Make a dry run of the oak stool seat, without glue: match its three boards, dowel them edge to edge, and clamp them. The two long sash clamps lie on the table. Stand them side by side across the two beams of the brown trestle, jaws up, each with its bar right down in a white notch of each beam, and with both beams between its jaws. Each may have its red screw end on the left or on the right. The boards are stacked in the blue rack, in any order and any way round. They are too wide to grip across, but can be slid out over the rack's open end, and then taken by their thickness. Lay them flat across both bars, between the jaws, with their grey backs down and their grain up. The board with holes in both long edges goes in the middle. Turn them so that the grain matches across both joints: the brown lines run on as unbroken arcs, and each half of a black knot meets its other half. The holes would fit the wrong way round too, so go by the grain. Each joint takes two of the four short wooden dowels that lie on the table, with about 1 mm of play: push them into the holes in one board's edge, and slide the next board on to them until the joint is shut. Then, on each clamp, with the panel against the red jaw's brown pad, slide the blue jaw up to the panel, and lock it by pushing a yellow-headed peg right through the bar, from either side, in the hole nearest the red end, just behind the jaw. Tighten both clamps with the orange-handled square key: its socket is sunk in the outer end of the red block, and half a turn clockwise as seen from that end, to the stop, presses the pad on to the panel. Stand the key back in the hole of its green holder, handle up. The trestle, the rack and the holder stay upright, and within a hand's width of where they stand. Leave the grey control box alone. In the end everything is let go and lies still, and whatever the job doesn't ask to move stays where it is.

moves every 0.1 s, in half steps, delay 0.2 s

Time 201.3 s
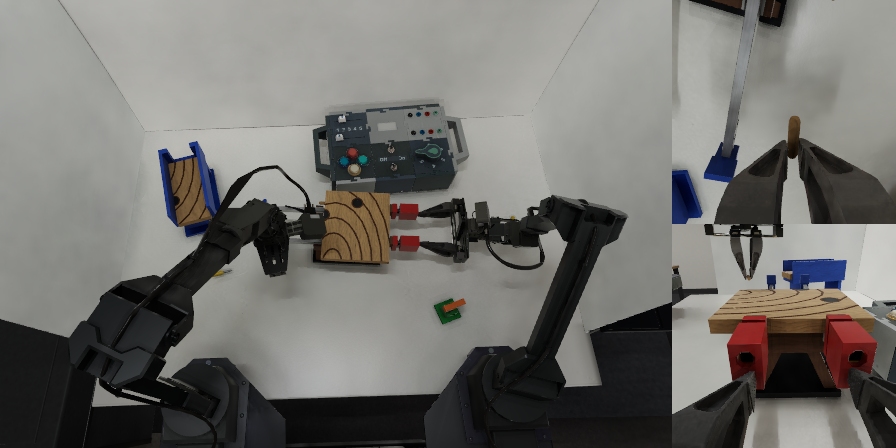C567 R545734345400501503503499600066 L465727326499600499517499401006

L562480536502530498495
L547502527502520498495
L533514520504510498495
L525516514504506498495
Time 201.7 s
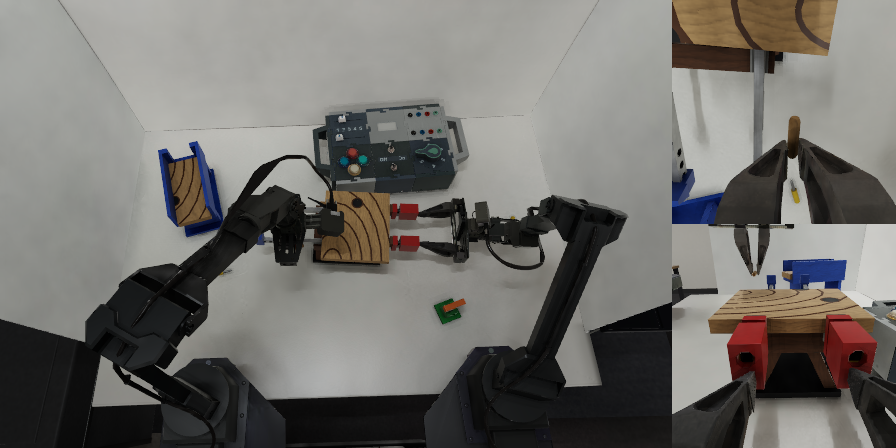C567 R545734345400501503503499600066 L474724330499600499498499400006

L521512513504504498495
L519508513
L517506513
L517502513504500496495
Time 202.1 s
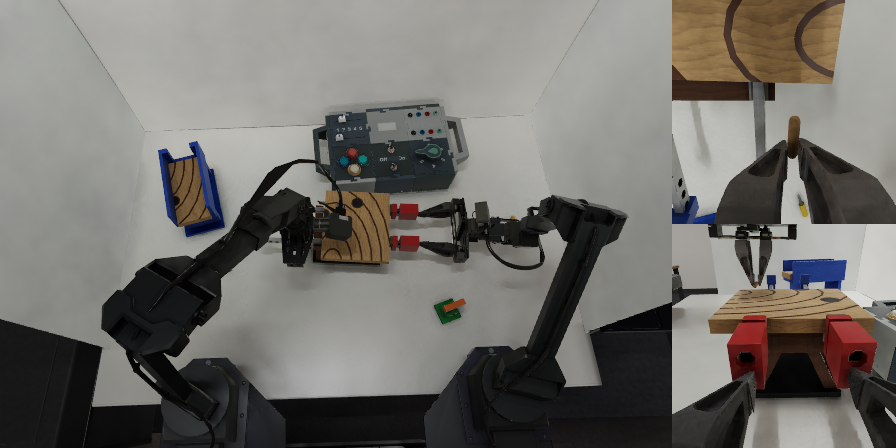C567 R545734345400501503503499600066 L477729331499600498494498400006

L513496515506498496495
L515496513
L519496511
L519496509
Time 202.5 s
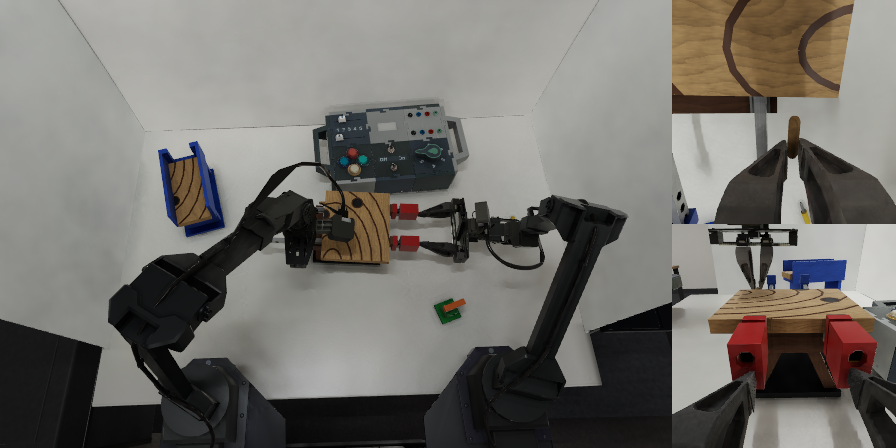C567 R545734345400501503503499600066 L479732331499600499494499400006

L515492511
L511488513
L509486515
L509486515
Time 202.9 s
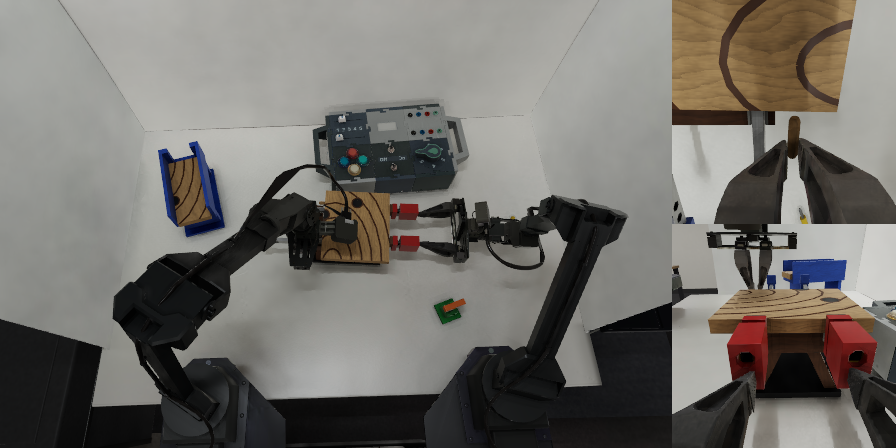C567 R545734345400501503503499600066 L480733331499600499494499400006

L507490510
L506492506
L502494502
hold
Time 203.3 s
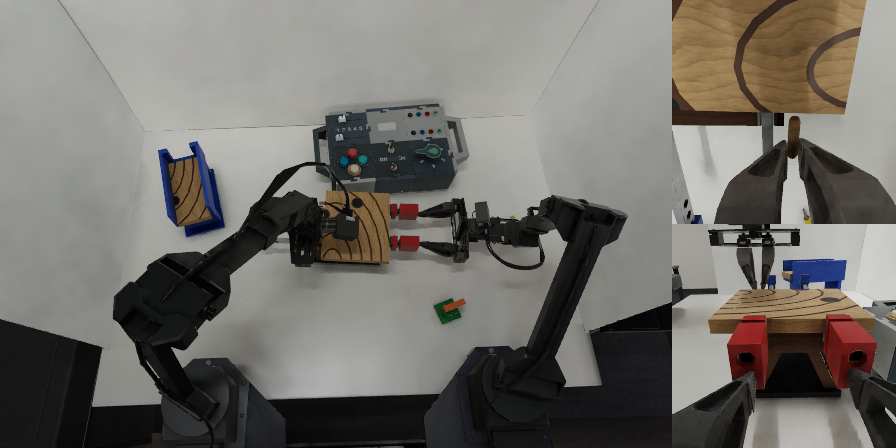C567 R545734345400501503503499600066 L481732332500600500494500400006

hold
L504498500
L508496500
L508498500
L506500498
L504500500
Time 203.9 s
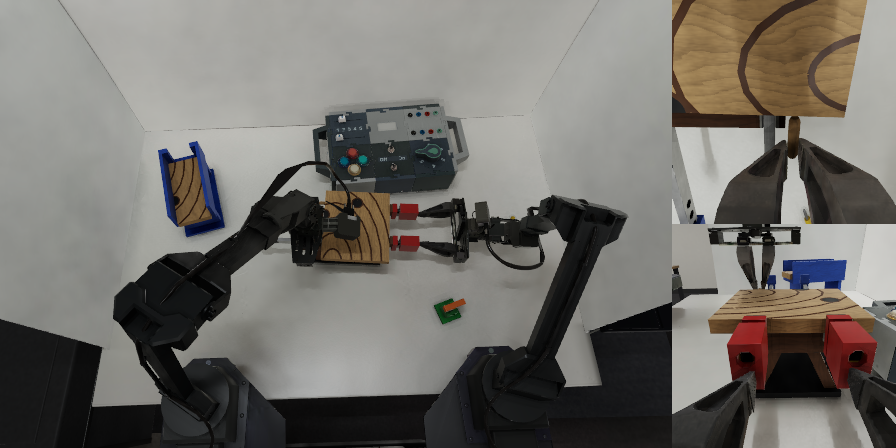C567 R545734345400501503503499600066 L482731332500600501494501400006

hold
L502500500
L502502500
L504502500
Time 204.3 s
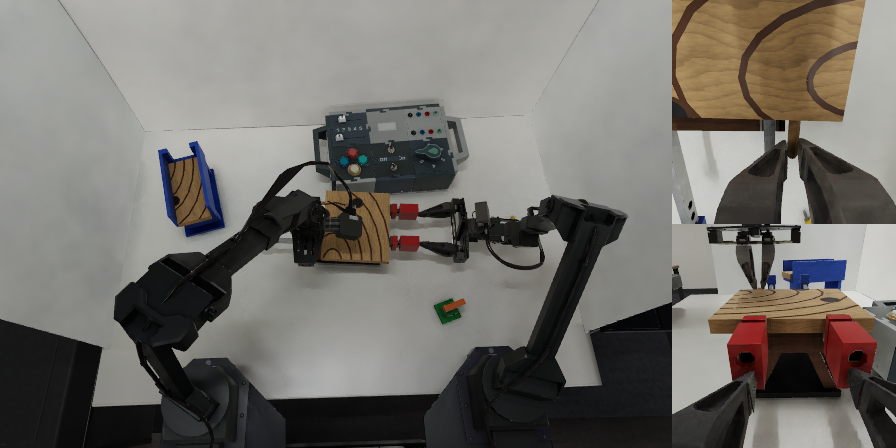C567 R545734345400501503503499600066 L483731332500600501494501400006

L504502500
L506502500
L506502500
L506504498
L506502500
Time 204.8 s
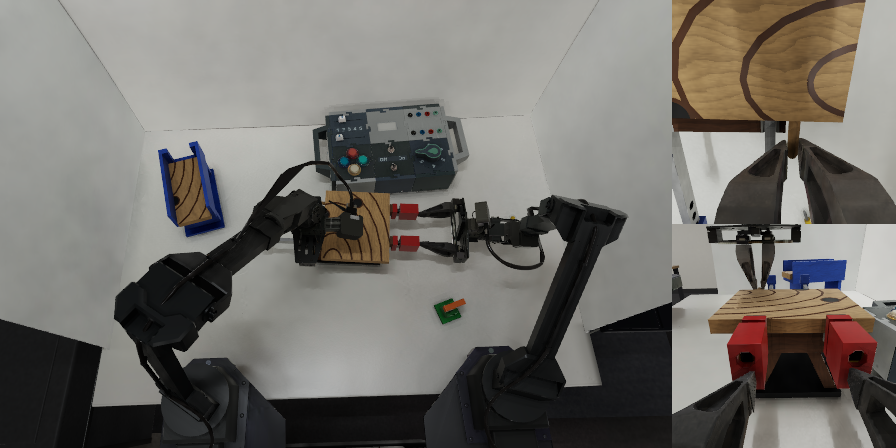C567 R545734345400501503503499600066 L483730332500600501495501400006

L504504498
L504502500
L504504498
L504504498
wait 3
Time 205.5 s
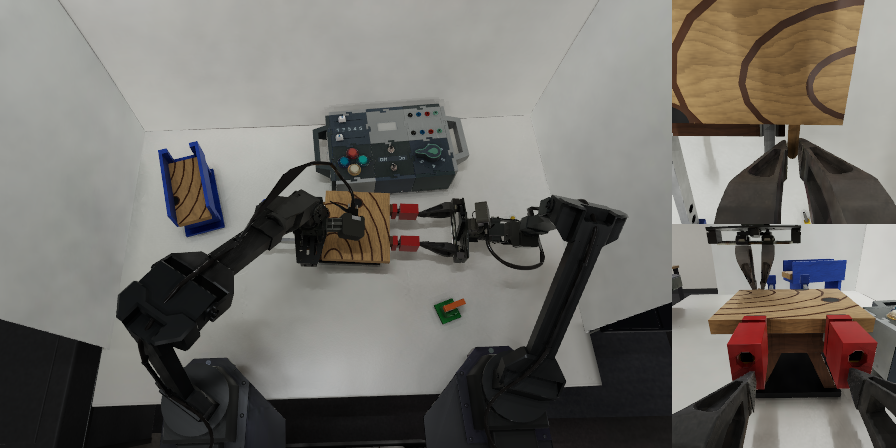C567 R545734345400501503503499600066 L484731332500600501494501400006

hold
L506500500
L510502499
L512500499498498500495
L512498499
L512500499
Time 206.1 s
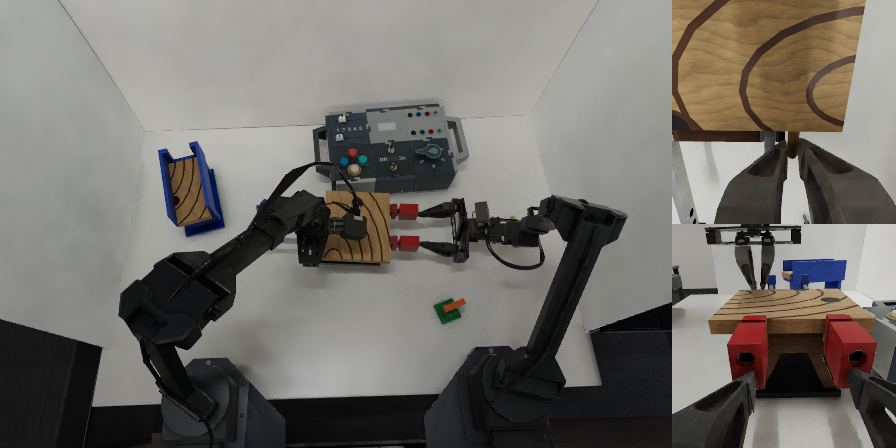C567 R545734345400501503503499600066 L486731332500600501495501400006

L510500499500498500495
L506500500
hold
hold
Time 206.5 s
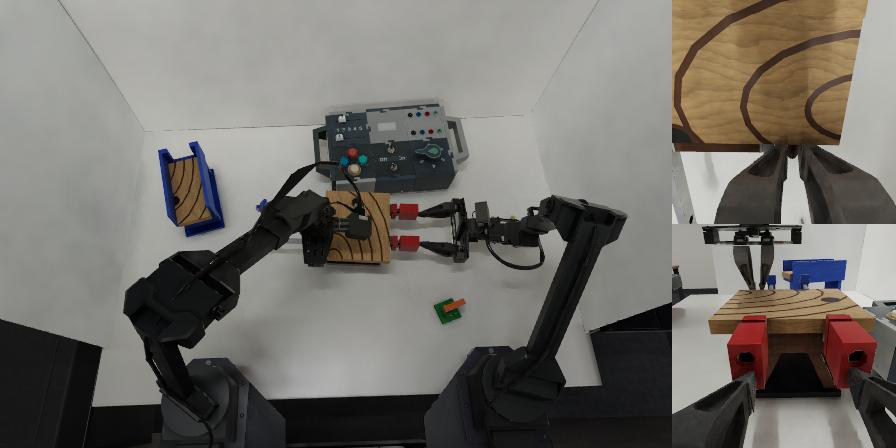C567 R545734345400501503503499600066 L488731332501600500496500400006

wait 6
L498500500500500500514
L498500500500500500511
L498500500500500500508
hold
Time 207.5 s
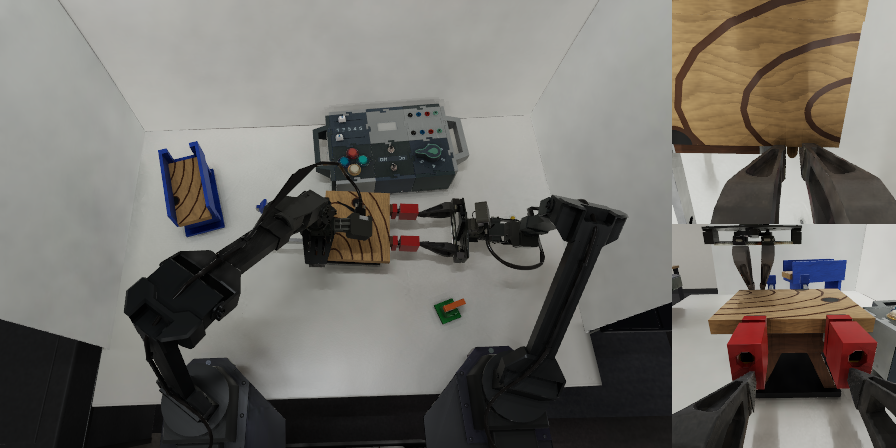C567 R545734345400501503503499600066 L488731332501600500496500400016

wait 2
L492476502500496500500
L486452505500494500500
L471448518504482498524
L458454530506472496524
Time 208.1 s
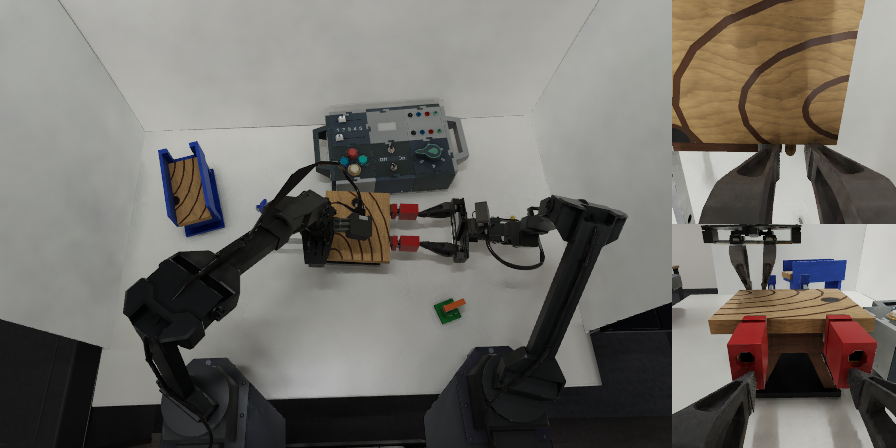C567 R545734345400501503503499600066 L487729332500600500497500400016

L444468541506464494514
L435476544506460494500
L431480546508456494500
L433482546508456494500
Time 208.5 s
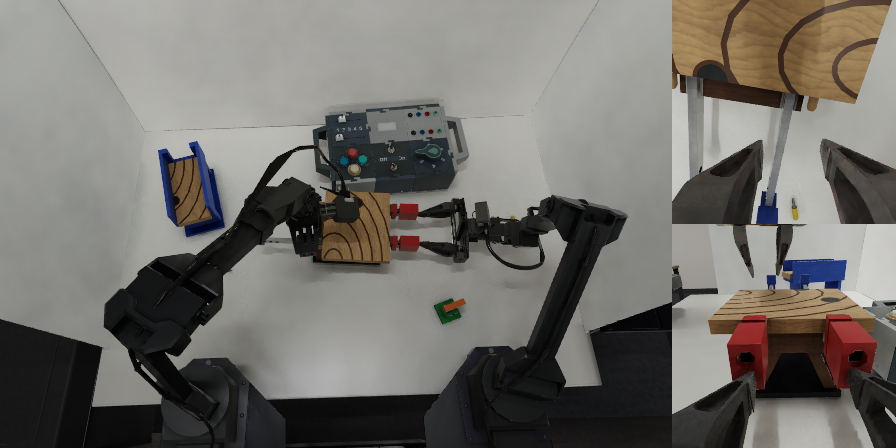C567 R545734345400501503503499600066 L478723337502600503516502401040

L431486544508458494500
L433486544508458494500
L431484544508456494500
L431482546508456492500
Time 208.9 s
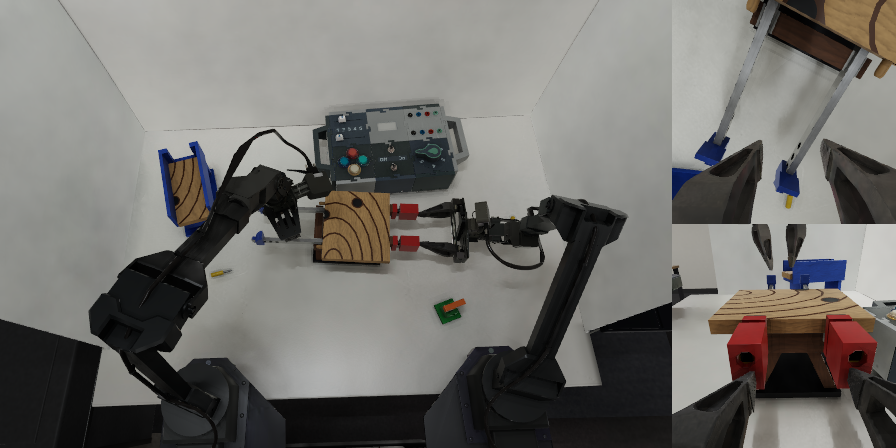C567 R545734345400501503503499600066 L466722345503600508542505409040

L433480548510456493500
L433480548510456495500
L433482548510458495500
L433484548508458494500
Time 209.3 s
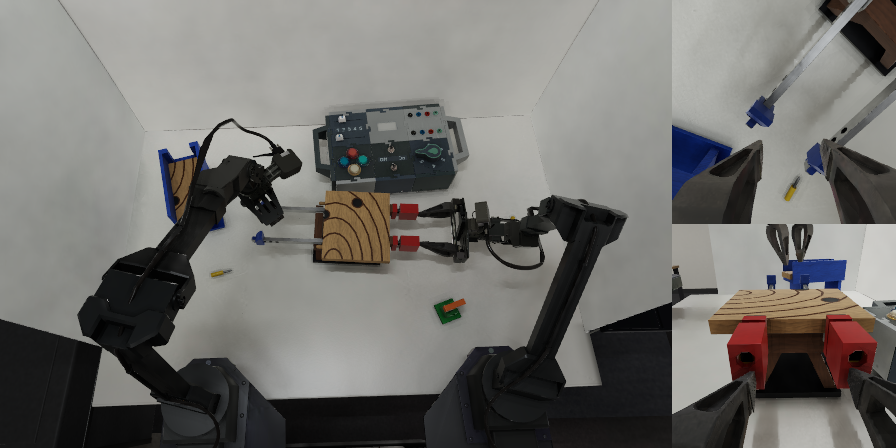C567 R545734345400501503503499600066 L455719352504599513565507425040

L431486548508458494500
L431488546508456494500
L429488546508456494500
L429488548508458494500
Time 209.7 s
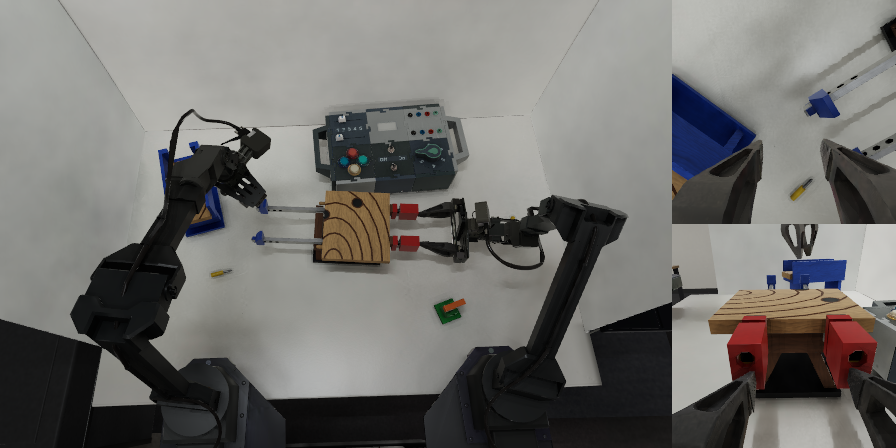C567 R545734345400501503503499600066 L443717360503598519583508445040

L431488548508458494500
L429488548508456494500
L429486548508456494500
L427488546508458496500
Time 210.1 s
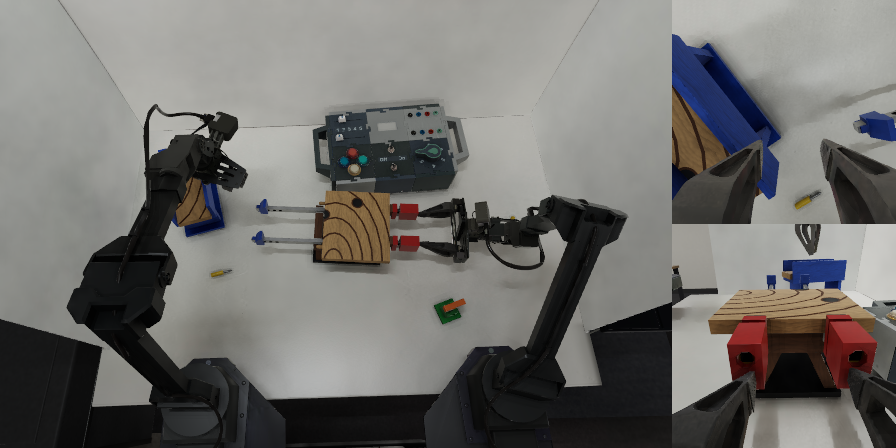C567 R545734345400501503503499600066 L431716367501597523595506470040

L427486546506458496500
L429486546506458496500
L431486542506460496500
L440488537506466496500
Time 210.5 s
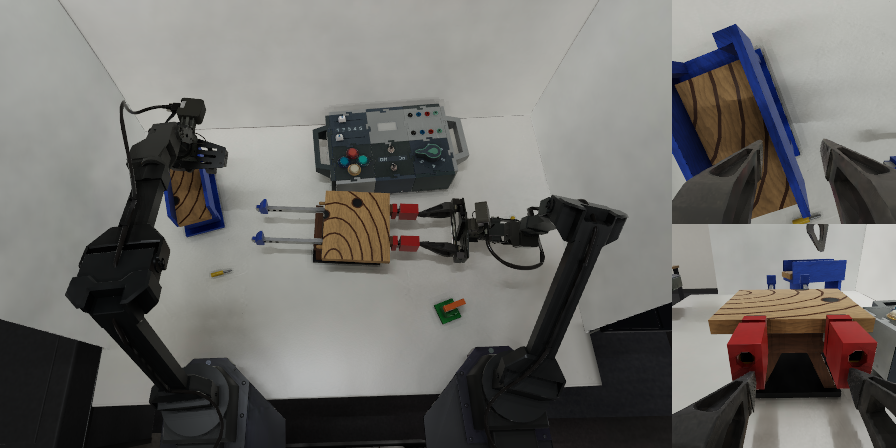C567 R545734345400501503503499600066 L420714375497596527600504496040

L450488531506474498500
L467490518504484500500
L473490516504486500500
L475490515504486500500
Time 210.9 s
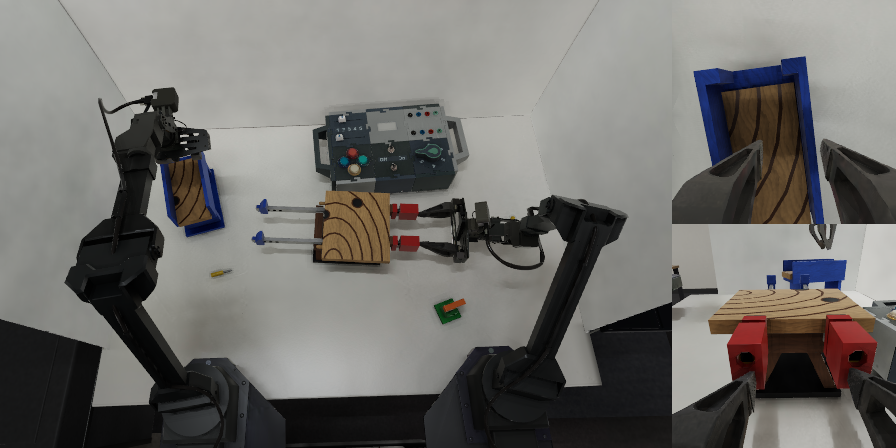C567 R545734345400501503503499600066 L411713380495596529599501514040

L473490514504486500500
L473488514504488500500
L475488513504490500500
L477490511502490500500
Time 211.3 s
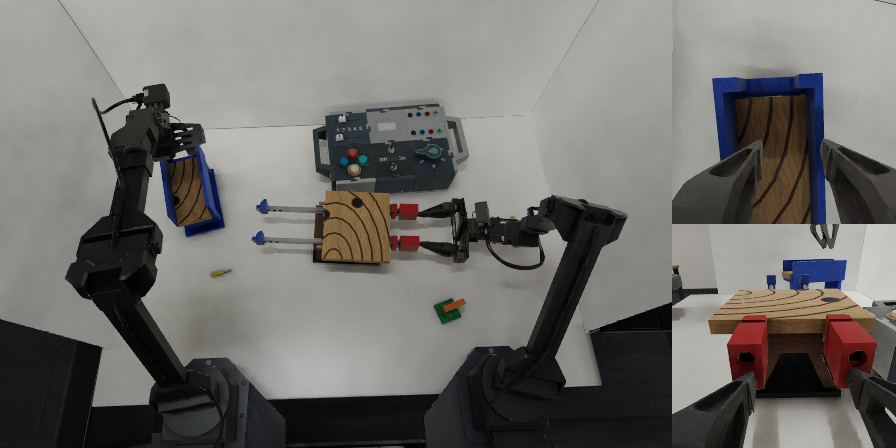C567 R545734345400501503503499600066 L409713382493595530598500522040

L477490511502490500500
L479490511502490502500
L483492509502494502500
L488490505
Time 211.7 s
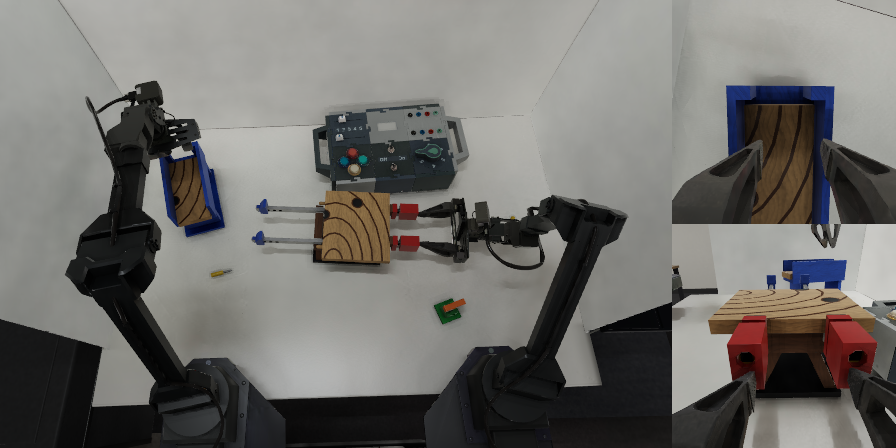C567 R545734345400501503503499600066 L406712384492595530596499527040

L492492504
L492490502
L492492502
L492494502
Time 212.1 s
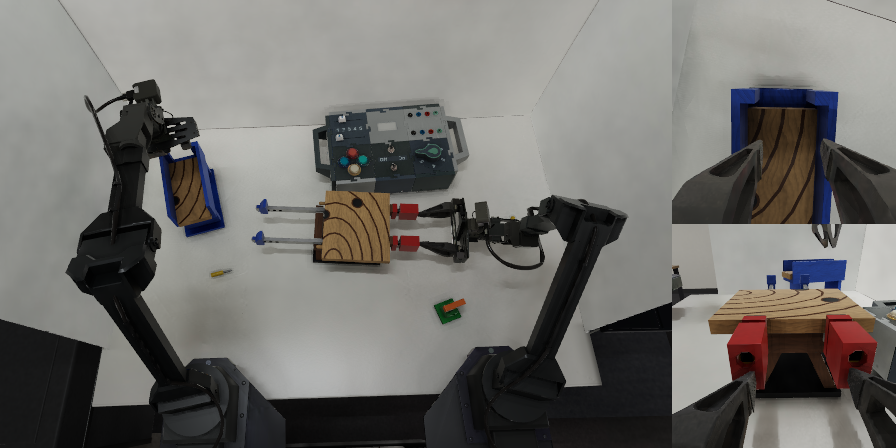C567 R545734345400501503503499600066 L405712384492595530596500528040

L494492502
L498496502
hold
hold
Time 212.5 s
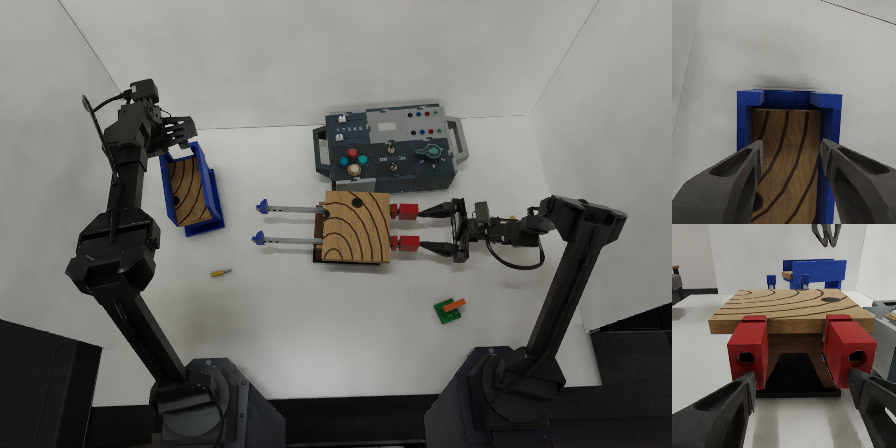C567 R545734345400501503503499600066 L404712384491595530596500528040

hold
L495514524490500495467
L487530547478500493467
L486534541478500493480
L488542533480502495500
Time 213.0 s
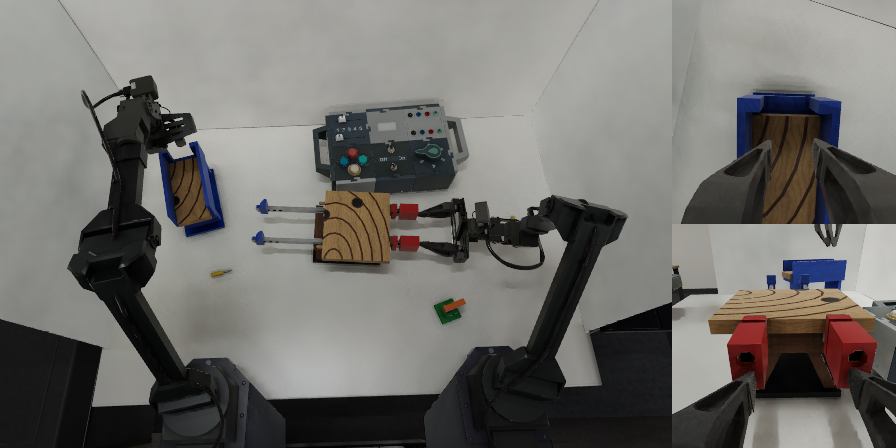C567 R545734345400501503503499600066 L404712387492596527596500529018

L490550533480502495500
L495566524482502495500
L497572510488502495500
L500560500492502498500
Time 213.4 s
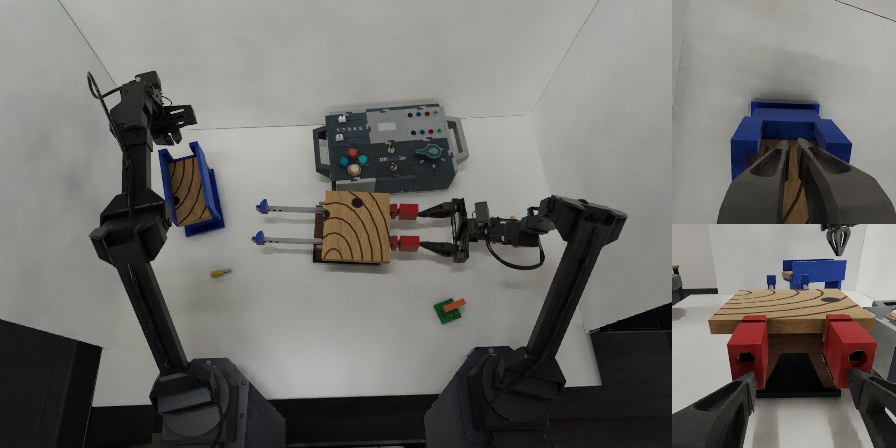C567 R545734345400501503503499600066 L401720394495599515596500529004

L502548496494502498500
L505530486494502498500
L507520478
L510512467
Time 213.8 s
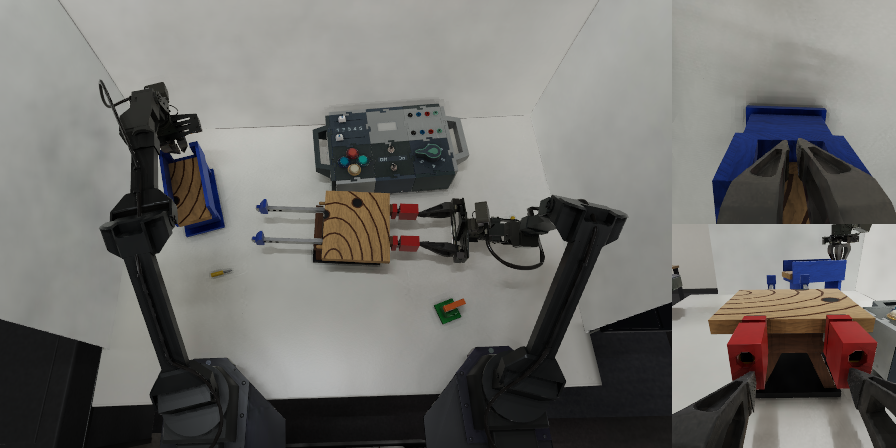C567 R545734345400501503503499600066 L401730394497599510596500529004

L510496463
L510488469500500500500
L510490471
L510492475
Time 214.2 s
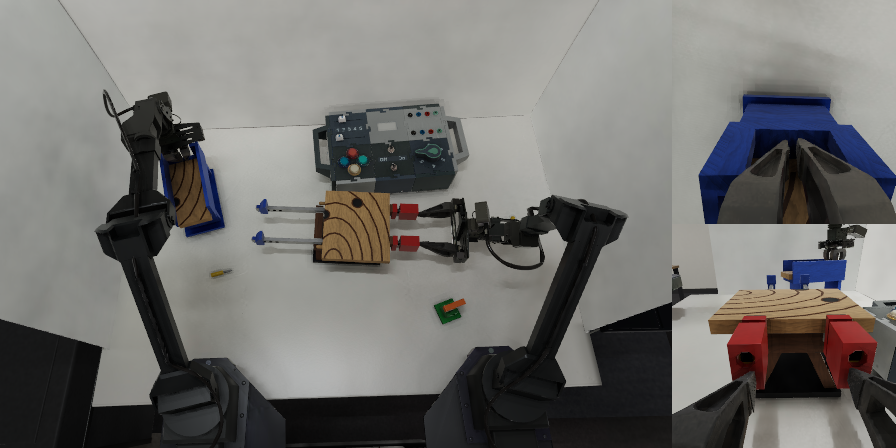C567 R545734345400501503503499600066 L403733390498600508596500529004

L510494475
L509494477
L509496477
L509496477
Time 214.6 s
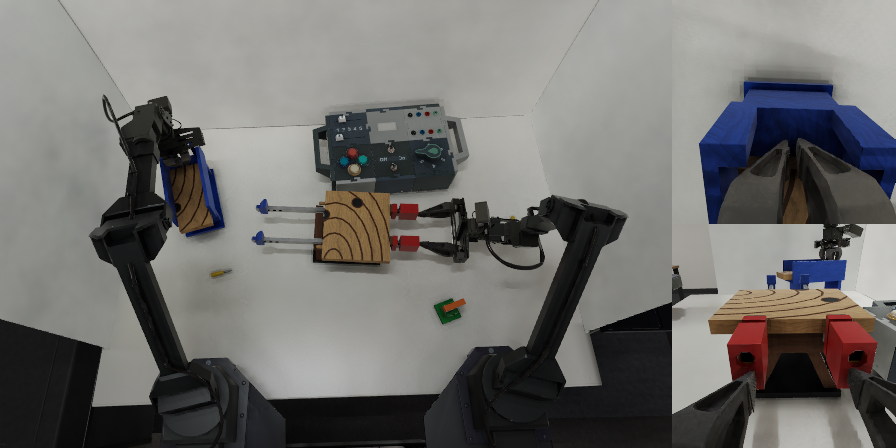C567 R545734345400501503503499600066 L403733386498600508596500529004

L509496481
L509496486
L507496490
L506498492
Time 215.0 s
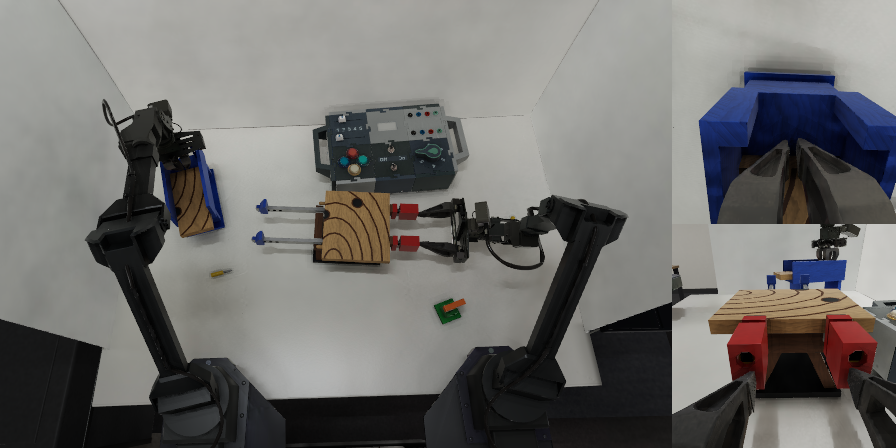C567 R545734345400501503503499600066 L404732384498600508596500529004

L506496494
L506496494
L504498494
L502498496
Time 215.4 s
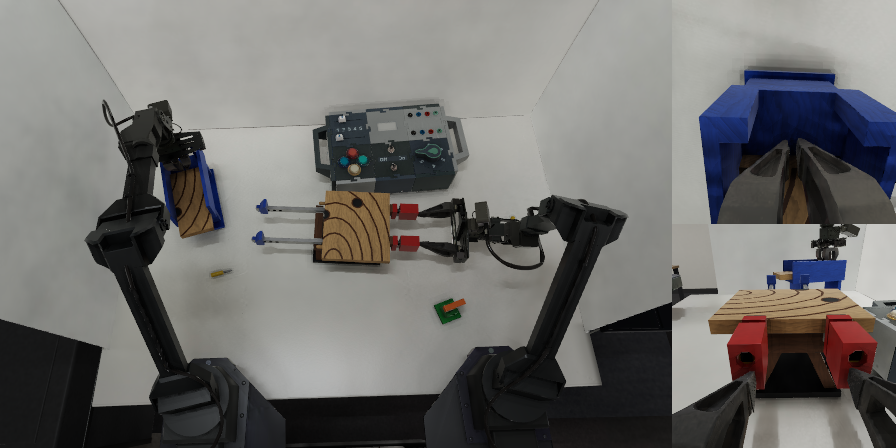C567 R545734345400501503503499600066 L404732383498600508596500529004

hold
hold
hold
L502462502504500500500
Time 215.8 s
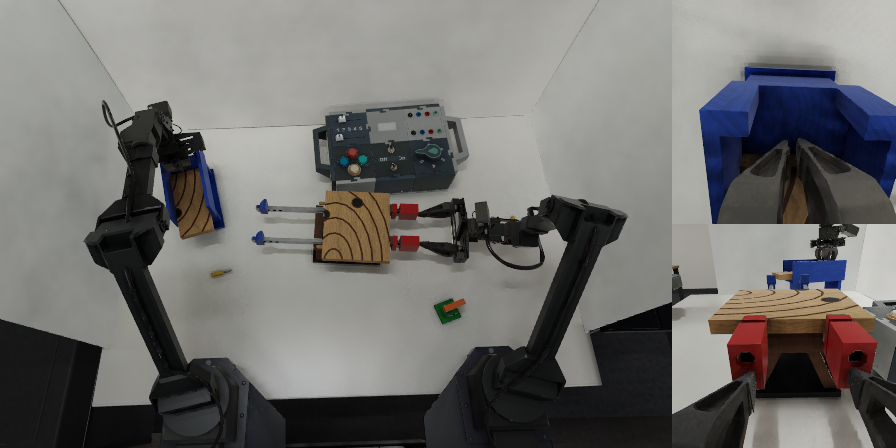C567 R545734345400501503503499600066 L404732383498600508596500529004

L500424506510500503500
L500414508516496501500
L500422508518490499500
L500454502520480493537
L502476500523474489537
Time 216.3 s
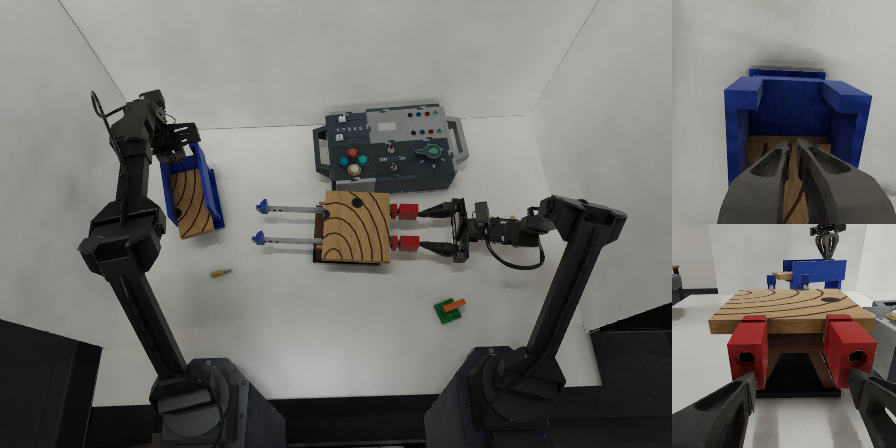C567 R545734345400501503503499600066 L404721383497599514595499530004

L496492496525468487523
L494498496527466488505
L494500496527466488500
L496502494525466485500
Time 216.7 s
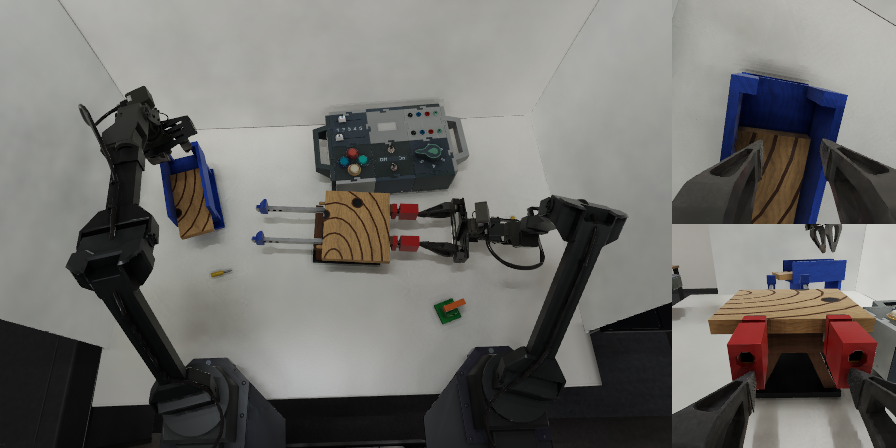C567 R545734345400501503503499600066 L406716383499596527589488544039

L496502492525464485500
L497504490525464485500
L497504488525464485500
L497504486523464485500
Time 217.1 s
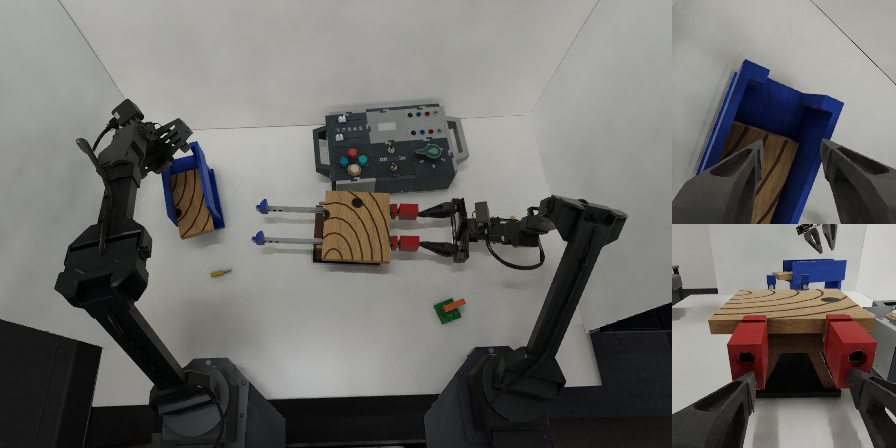C567 R545734345400501503503499600066 L406715382500591542576473559039

L495506486523464485500
L497506484523466485500
L495508482523464485500
L497508480521464485500
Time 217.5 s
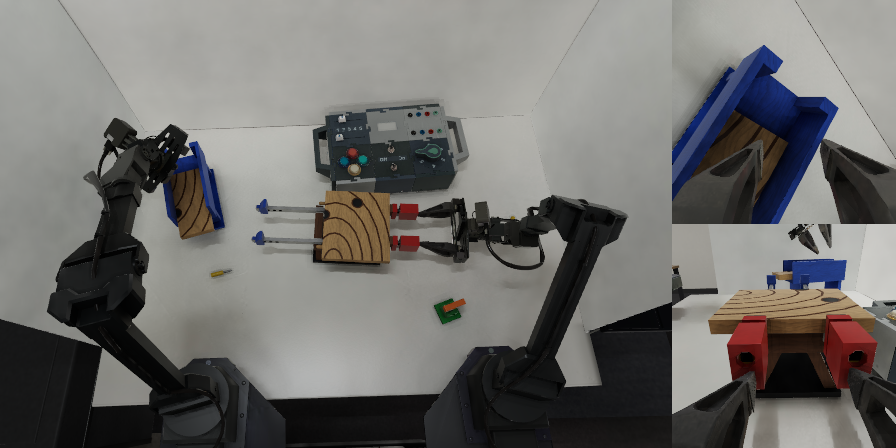C567 R545734345400501503503499600066 L408714379497582557556455569039

L499510478521464485500
L501510476521466485500
L506510474523466485500
L508510472523466485500
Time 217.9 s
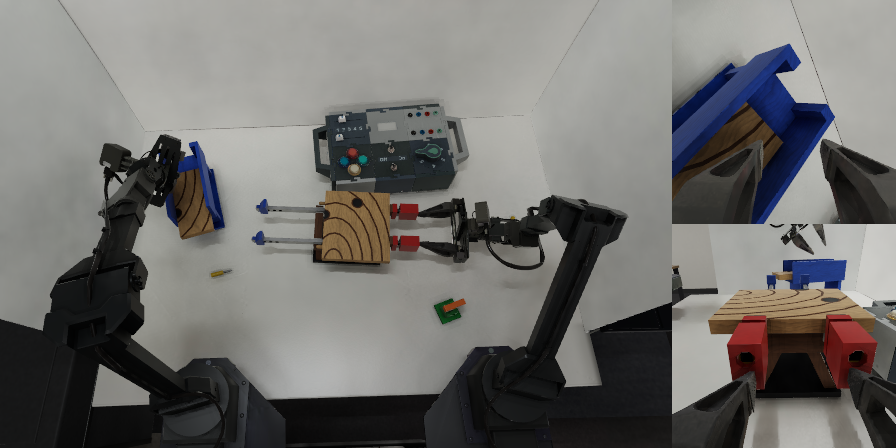C567 R545734345400501503503499600066 L407714375491574567535440572039

L510512471521466487500
L510514467521466487500
L510516463523468487500
L510514461523472491500
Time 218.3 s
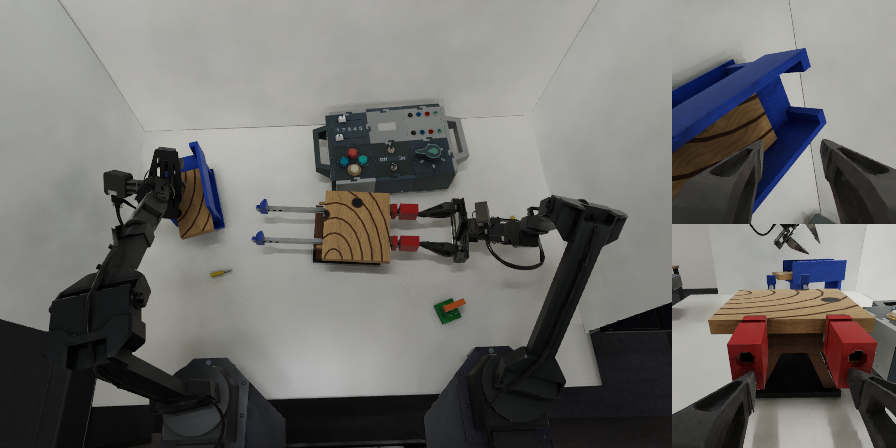C567 R545734345400501503503499600066 L408713371482566573514428568039

L513514457522474493500
L515516453523472491500
L515516447525472489500
L515516443525472491500
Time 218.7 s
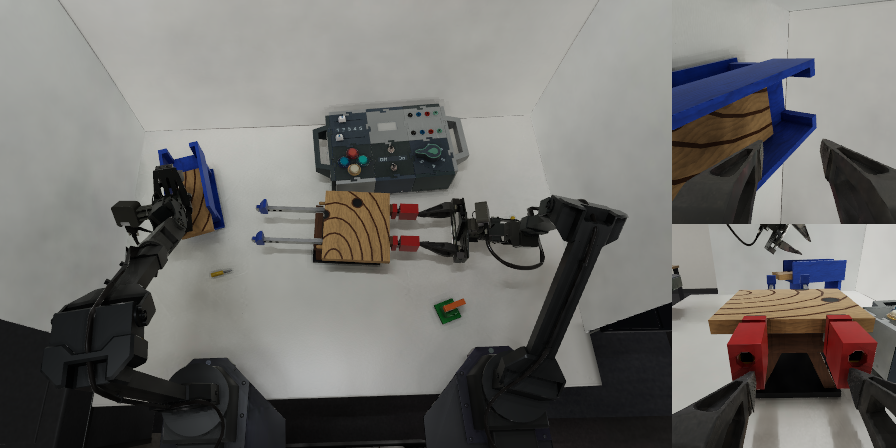C567 R545734345400501503503499600066 L410712363470553579493416554039

L518516433526472494500
L520518425526472496500
L521522419524476499500
L521528417524478503500
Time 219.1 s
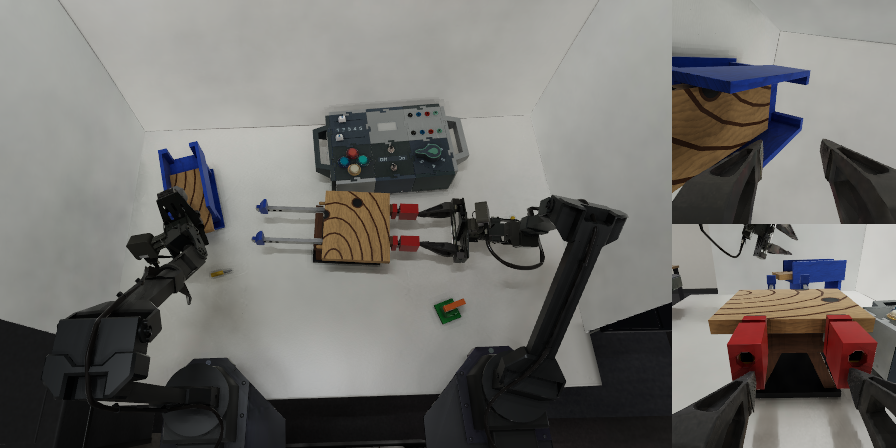C567 R545734345400501503503499600066 L414711352459539582478408533039

L514530439514486505500
L515552453507490512500
L512570461505488518500
L514568467501492518500
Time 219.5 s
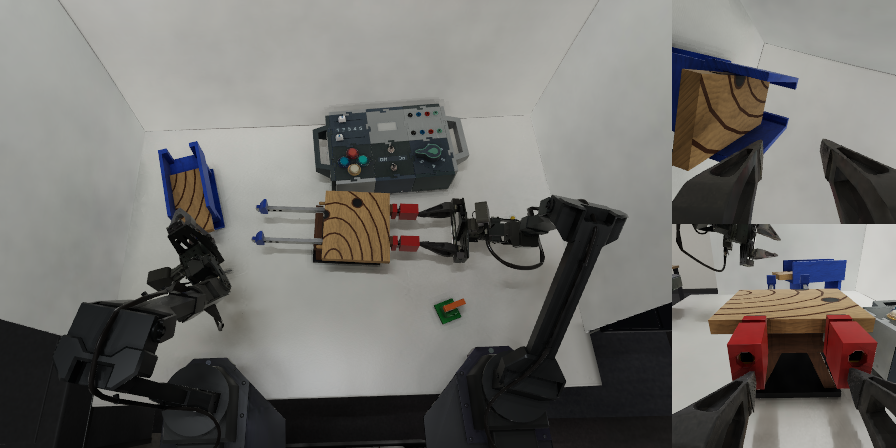C567 R545734345400501503503499600066 L417713343451527583475405516039

L511560479499496520500
L503558486497496518500
L502552492497496516500
L506544496497498514500
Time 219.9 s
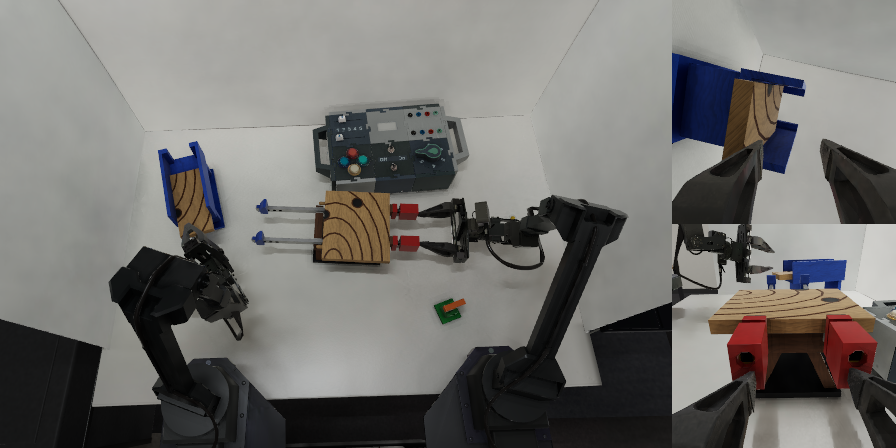C567 R545734345400501503503499600066 L419721339445519581481402511039

L504540494497498512500
L502536494497498512500
L502532494495500512500
L502530494495500510500
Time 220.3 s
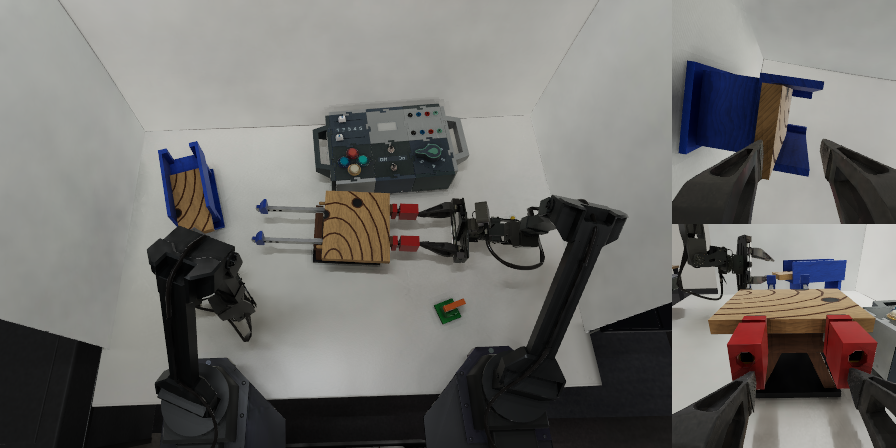C567 R545734345400501503503499600066 L420727339442515580486401508039

L500530494495498510500
L500530494495498510500
L500524494496500508500
L500518492494500506500
